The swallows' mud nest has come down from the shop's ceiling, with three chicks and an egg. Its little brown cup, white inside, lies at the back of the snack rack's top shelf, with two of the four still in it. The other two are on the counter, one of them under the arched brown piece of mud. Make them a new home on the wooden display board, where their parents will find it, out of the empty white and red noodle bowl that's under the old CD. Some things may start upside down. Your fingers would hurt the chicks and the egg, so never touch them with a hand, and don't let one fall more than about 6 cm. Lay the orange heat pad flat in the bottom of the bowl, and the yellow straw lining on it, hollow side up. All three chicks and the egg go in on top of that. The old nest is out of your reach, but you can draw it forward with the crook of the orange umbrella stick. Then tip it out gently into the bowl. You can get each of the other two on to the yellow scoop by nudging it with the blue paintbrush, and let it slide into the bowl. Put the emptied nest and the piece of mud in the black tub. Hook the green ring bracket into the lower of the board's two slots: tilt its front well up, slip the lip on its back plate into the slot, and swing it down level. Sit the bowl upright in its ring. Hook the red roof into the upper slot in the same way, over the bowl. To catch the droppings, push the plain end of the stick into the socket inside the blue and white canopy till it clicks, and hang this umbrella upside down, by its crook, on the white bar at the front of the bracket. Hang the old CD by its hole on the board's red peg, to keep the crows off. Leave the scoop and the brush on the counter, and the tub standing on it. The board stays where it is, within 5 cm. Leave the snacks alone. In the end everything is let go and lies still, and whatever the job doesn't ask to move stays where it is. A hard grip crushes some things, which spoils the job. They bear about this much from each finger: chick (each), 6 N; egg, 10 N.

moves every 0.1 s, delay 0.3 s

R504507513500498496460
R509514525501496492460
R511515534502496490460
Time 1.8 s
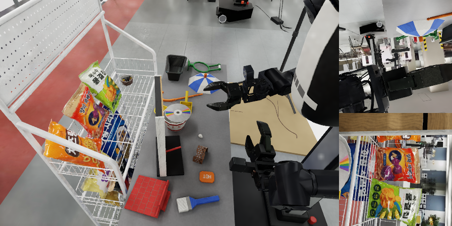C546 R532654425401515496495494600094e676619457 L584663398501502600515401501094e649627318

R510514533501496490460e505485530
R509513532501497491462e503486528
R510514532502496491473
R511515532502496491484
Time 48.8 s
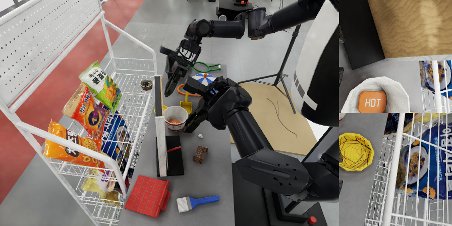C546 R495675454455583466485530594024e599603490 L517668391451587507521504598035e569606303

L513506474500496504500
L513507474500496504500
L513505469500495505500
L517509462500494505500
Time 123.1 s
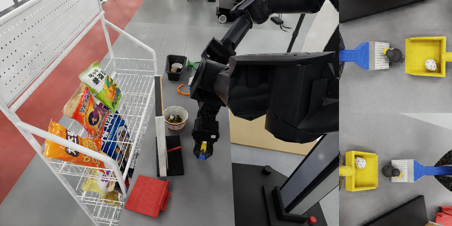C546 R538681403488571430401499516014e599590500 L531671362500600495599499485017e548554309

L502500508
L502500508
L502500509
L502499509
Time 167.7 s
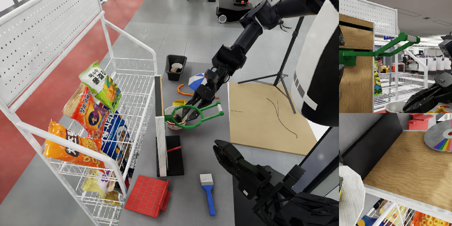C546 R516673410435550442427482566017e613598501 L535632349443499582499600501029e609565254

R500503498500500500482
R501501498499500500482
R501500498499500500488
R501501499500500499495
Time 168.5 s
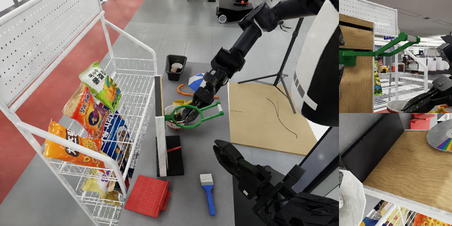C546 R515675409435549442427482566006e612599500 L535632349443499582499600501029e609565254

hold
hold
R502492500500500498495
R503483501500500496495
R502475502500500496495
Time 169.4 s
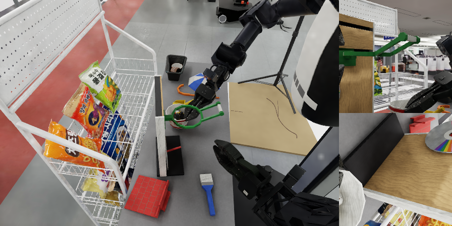C546 R518670410440555442426488566006e612596503 L535632349443499582499600501029e609565254

R497495500
R497495500
R497495500
R497496501
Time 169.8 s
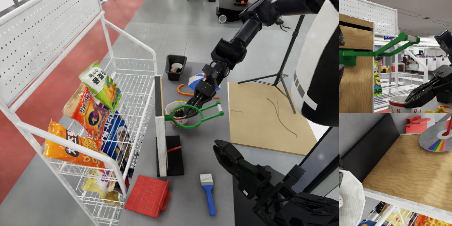C546 R517668410440555442426488566006e612594503 L535632349443499582499600501029e609565254

R498498501
hold
hold
hold
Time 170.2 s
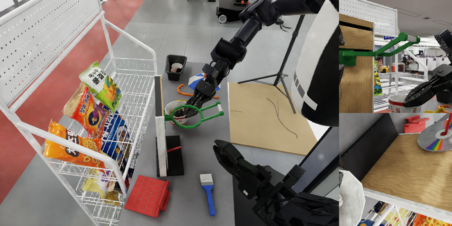C546 R517667410439554442426487566006e612593504 L535632349443499582499600501029e609565254

R502487499500498501496
R504474498501496501496
R506461497502494502496
R508454495501493502496
R508452495501492502496
R508452495502492502496
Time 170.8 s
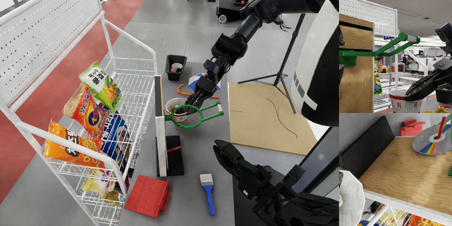C546 R518659409442555440423486562006e612589506 L535632349443499582499600501029e609565254

R508452494502493502496
R508452492501493502496
R508453490501493502496e500488504
R507454490501493502496e498490502
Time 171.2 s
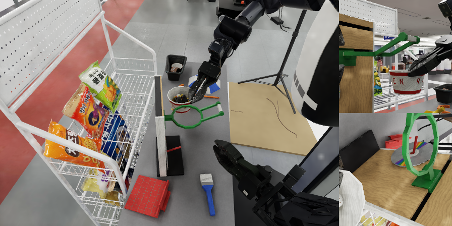C546 R522640408447555435417484553006e613580510 L535632349443499582499600501029e609565254

R507454486500493501496
R507456484500493501496
R505460475500493502496
R505466467500493501496
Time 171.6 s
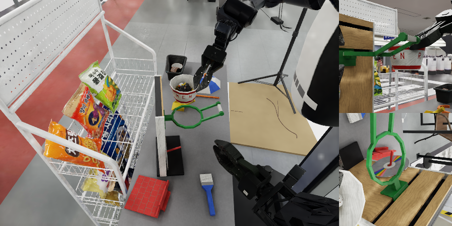C546 R526623404454555431412483545006e611575511 L535632349443499582499600501029e609565254

R503479463500493501496
R500488464500494501496
R499496472500496500496
R499501473
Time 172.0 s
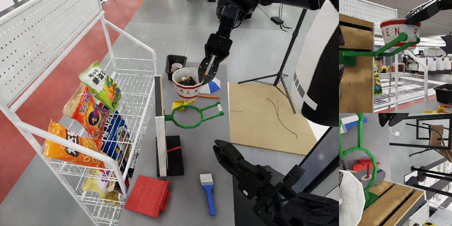C546 R528609391460554426408482536006e603574508 L535632349443499582499600501029e609565254

R498504475500498500496
R501504475500497499496
R499504482501498500496e486510485
R499503490e492508491
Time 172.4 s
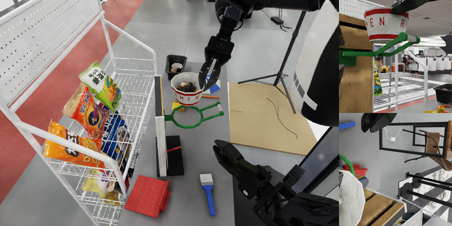C546 R528608380464554424407482532006e593577501 L535632349443499582499600501029e609565254

R499502492
R499502491500499500496
R500502490
R500503492
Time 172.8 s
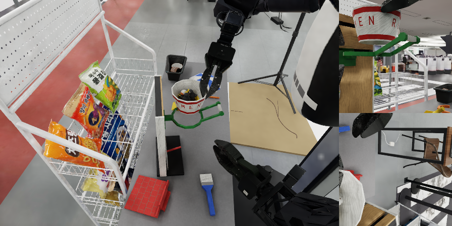C546 R528609375465554424406481530006e588580496 L535632349443499582499600501029e609565254

R499502492500499500496
R499502492
R500502493
R500502495
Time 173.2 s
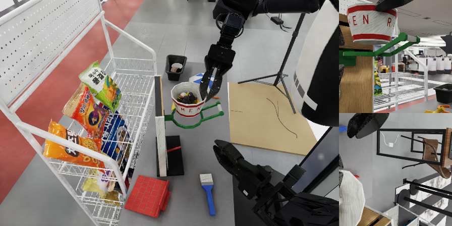C546 R528609371466554423406481528006e586581494 L535632349443499582499600501029e609565254

R500502497
R500502499
R500502500
R500502500
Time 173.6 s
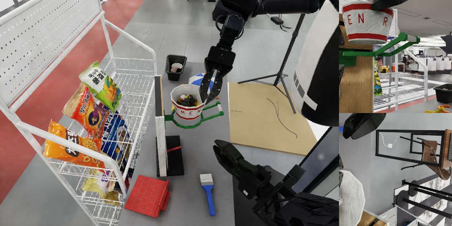C546 R528609369466554423406481528006e585581493 L535632349443499582499600501029e609565254

R500502500
hold
hold
hold
hold
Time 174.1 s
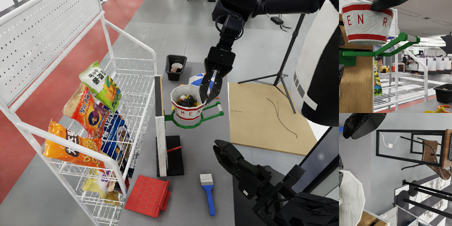C546 R528610369466554423406482528006e585582493 L535632349443499582499600501029e609565254

R500508501501501501496
R500515502501502502496
R502519501
R502517501
R502510500
R501509500
R500509500
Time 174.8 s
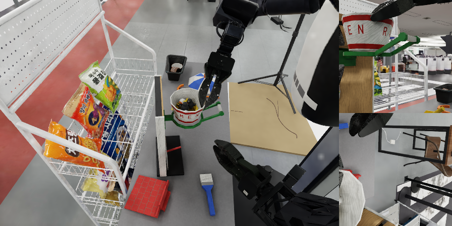C546 R527616369464554424407479529006e586584493 L535632349443499582499600501029e609565254

R501510501
R501506501
R500505501
R500507500
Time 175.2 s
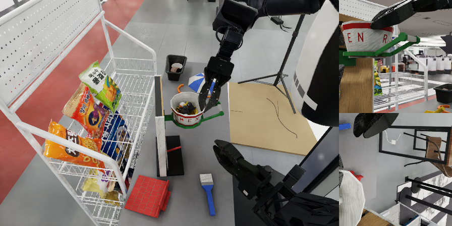C546 R528619369464554424407479529006e587585493 L535632349443499582499600501029e609565254

R501509500
R501509500
R501505501
R501503501500500500514
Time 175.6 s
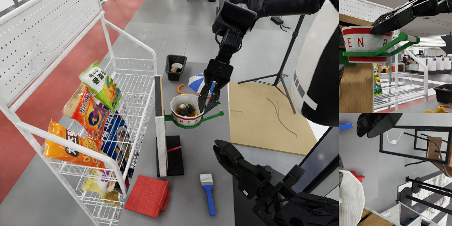C546 R527622369464554424407479530006e588586493 L535632349443499582499600501029e609565254

R501501501500500500511
R501501500500500500508
hold
hold
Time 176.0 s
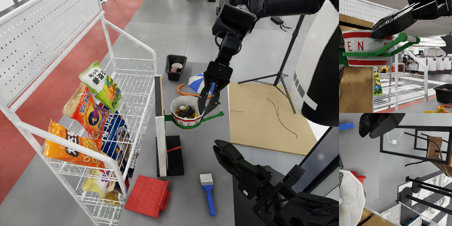C546 R527623369464554424407479530012e588587493 L535632349443499582499600501029e609565254

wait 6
R501488502 L494506496496499494493
R502476504 L487511492493498487493
R497463502498502495500 L480509489492497486494
R494461499496504490500 L479509490492497486500
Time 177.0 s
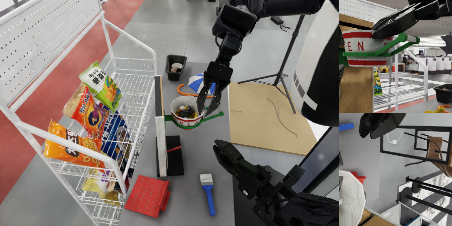C546 R528622369465554424407480529014e587586493 L535634349443503582504600499029e610565254

R491470498497503494500 L486505493495498491500
R490475497496504491500 L485505492495498491500
R493475495494506485500 L483512490492498486500
R488467494493507484512 L477511488491497484500
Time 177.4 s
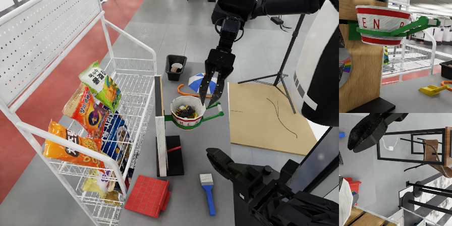C546 R528609369467555423406490533014e584582491 L529638345442522579523597489023e612562254

R487468494493506484512 L477510488492497484500
R488472494494505486509e485495484 L478510490492497485500
R490477496495505489500e489496487 L478511491491497485500
R494486498497503494500 L478511491491497484500
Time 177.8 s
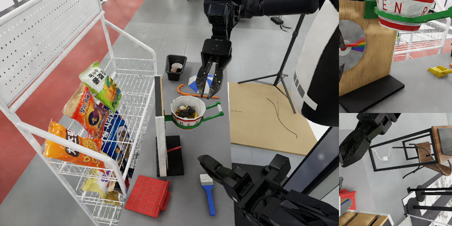C546 R526599366475555421410515540022e578580487 L523645340448545572546586480023e611562254

R496495500 L477510491492497484500
L477510491492497484500
L478510491492497484500
L478510492492497485500
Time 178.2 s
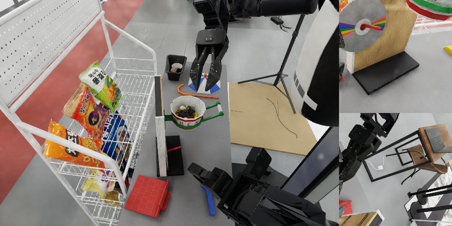C546 R523594366476554420414526543025e575578483 L515651335459566563567569472023e604564255

L477510492492498485500
L478511492492498484500
L477511492491497484500
L478511492491497484500
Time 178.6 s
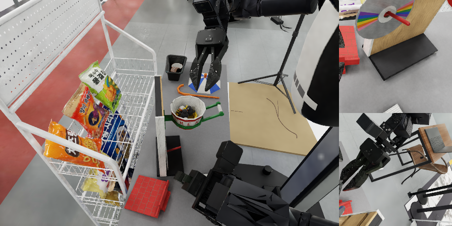C546 R523594365476554419413526543025e575578483 L508657330475582552583546468023e593567259

L478510493492497484500e464517527
L485505497495498491500e478514518
L488507499497498492500
L491510494495498489500
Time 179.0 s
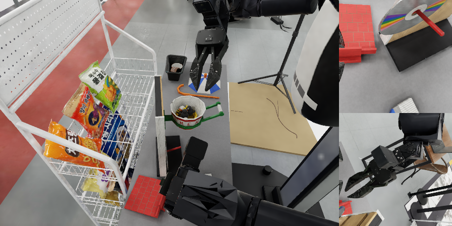C546 R523594365476554419413526543025e575578483 L501662325495592540592520467023e580571267

L487508497495498491500
L491504500497499494500
L494504498498499495500
L494504497498499495500
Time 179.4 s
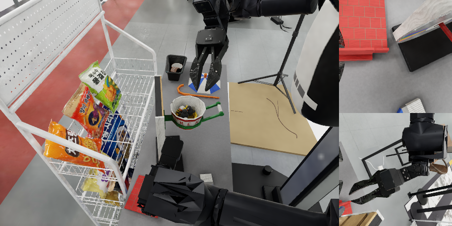C546 R523594365476554419413526543025e575578483 L496665323505594535595506469023e571575275

L494504498497500495500
L495504500497500495500
L494504499497499495500
L494504498498499495500
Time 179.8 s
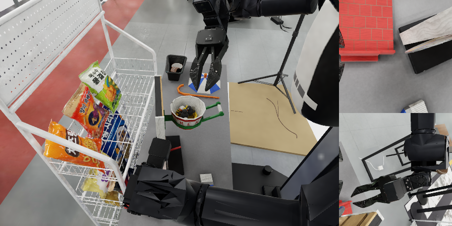C546 R523594365476554419413526543025e575578483 L494667322512594532595498470023e565577281

L496502500499500497500
hold
hold
hold
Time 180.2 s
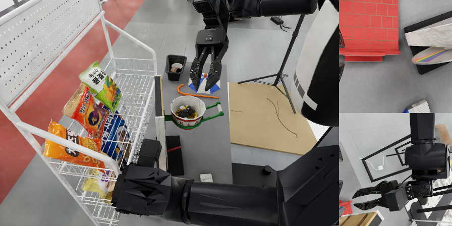C546 R523594365476554419413526543025e575578483 L492668321517594529595492471023e561578287

hold
L502508503
L504517505500500501500
L506522506
L507520504500500500500
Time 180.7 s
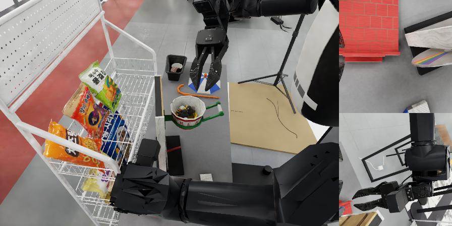C546 R523594365476554419413526543025e575578483 L492668321517594529595492471023e561579288

L505516503
L504513503
L503509502
L502508502
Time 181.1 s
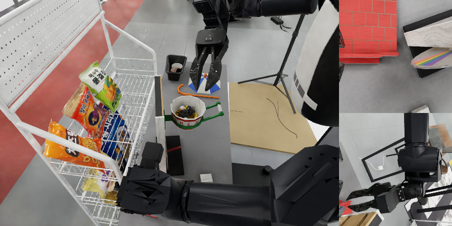C546 R523594365476554419413526543025e575578483 L494675323516594529595493471023e561581289

L502508501
L503509502500500500500
L502509502
L502509502
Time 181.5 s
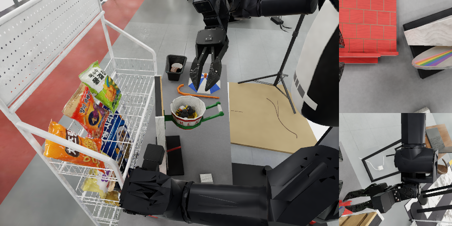C546 R523594365476554419413526543025e575578483 L494678324516594529595493471023e561583290

L502506501500500500478
L502504500500500500478
L501502500500500500485
L501502500
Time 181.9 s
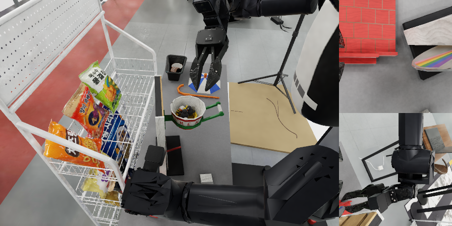C546 R523594365476554419413526543025e575578483 L494680325516594530595493471017e561584291

L501502499
L501502499
L501502500
L501502500
hold
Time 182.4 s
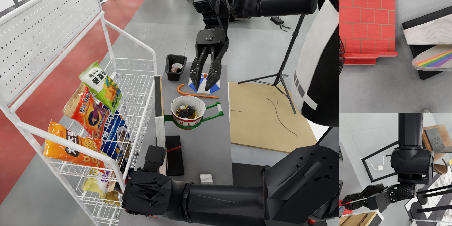C546 R523594365476554419413526543025e575578483 L494680325516594530595493471005e562583289

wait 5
L507492493
L513483486
L518468476502500505496
L520457472504501510496
L517457473506501515496
L513462478507501518496
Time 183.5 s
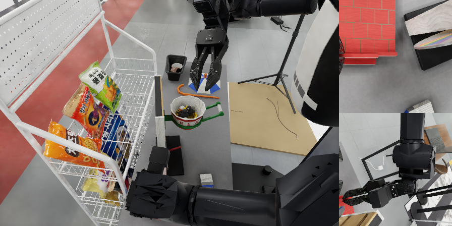C546 R523593365476554419413526543025e575578483 L500675321514594530595495470005e568579281

L514466481508502518496
L515468480507502518496
L514468483507502518496
L514467487507502518496
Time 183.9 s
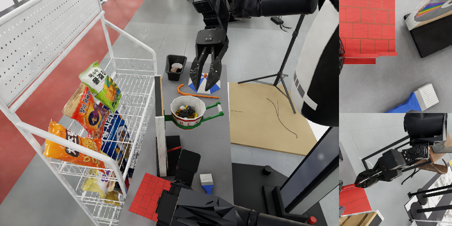C546 R523593365476554419413526543025e575578483 L506660312493592539593521469005e587569263

L513467493507502518496
L513467498507502517496
L513466507507502517496
L512465511507502518496
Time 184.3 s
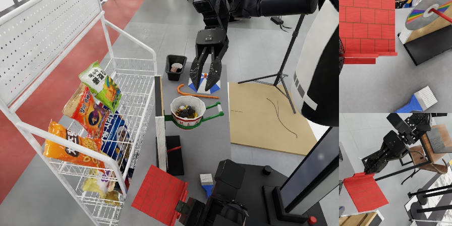C546 R523593365476554419413526543025e575578483 L510646307470582549582548470005e606561255

L511463521507502518496
L510462525507502517496e525480500
L509459535508503518496e520481501
L510460538507503518496
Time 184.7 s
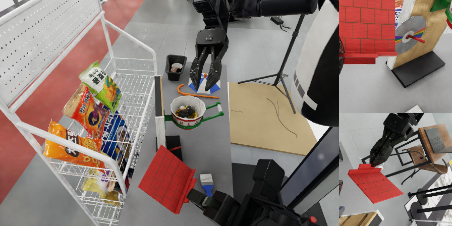C546 R523593365476554419413526543025e575578483 L515632312452566557566570474005e619554253

L510460542507503517496
L509459542507502518496
L508464536506502515496
L508471531505502512496
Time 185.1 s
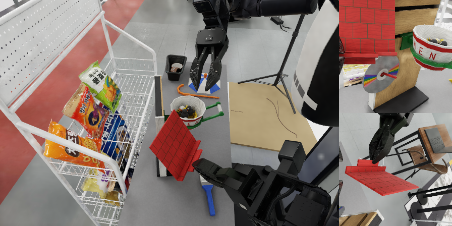C546 R523593365476554419413526543025e575578483 L518616328439545566544588481005e626549254

L502483516503501507496
L502494506
L499498499
L499498500
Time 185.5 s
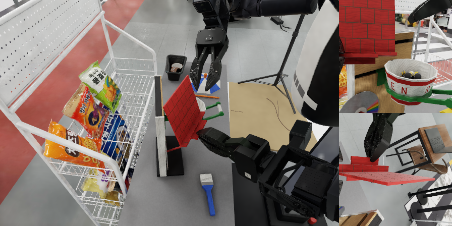C546 R523593365476554419413526543025e575578483 L520605340435530570528595486005e630548254

L499498500
L499498500
L499498499
hold
hold
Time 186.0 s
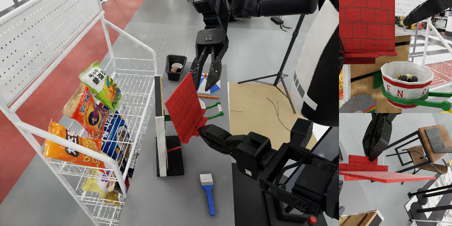C546 R523593365476554419413526543025e575578483 L520604339435530570528595486005e630548254

hold
R498506495499500497500
R496512490497500494500
R496516488497501494500
R496515489498501496500
R497511490499500497500
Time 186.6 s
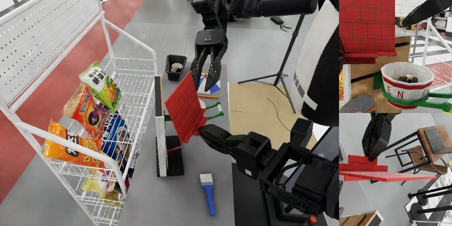C546 R523595363478553418414530542025e574579481 L520604339434529570528595486005e630549254

R498508492
R498507494
R498506494
R499506493
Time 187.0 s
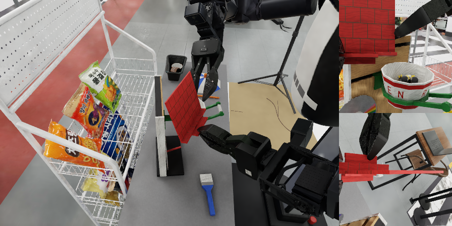C546 R521599360480553418416534542025e573582478 L520604339434529570528595486005e630549254

R499505493
R499506494
R499504497500500499475
R500502498500500499475
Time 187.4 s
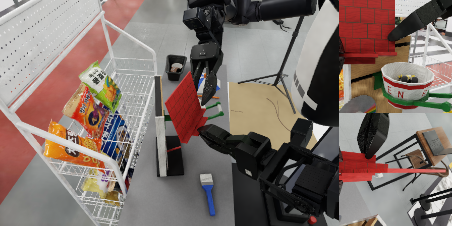C546 R521601357480553417416534542025e572583476 L520604339434529570528595486005e630549254

R500501499500500499482
hold
hold
hold
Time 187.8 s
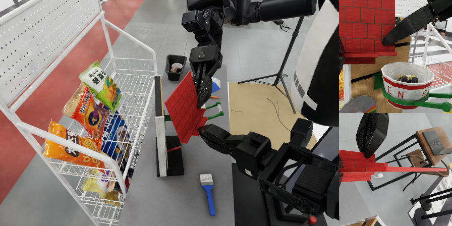C546 R520601356480553418416535542004e572583475 L520604339434529570528595486005e630548254

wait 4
L500500501500500500518
L500500501500500500518
L500500501500500500515
L500500500500500500507
hold
